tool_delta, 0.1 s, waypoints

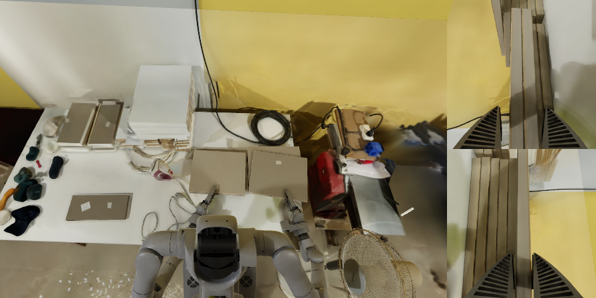R 374 1349 494, -25 0 97, 0 -100 0, 28. L -43 1396 525, 42 12 90, -5 99 -11, 66. Camera 1454, 1 86 50, 100 -1 0

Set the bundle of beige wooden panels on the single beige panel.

R499500500500500500472 L502502503500499500438
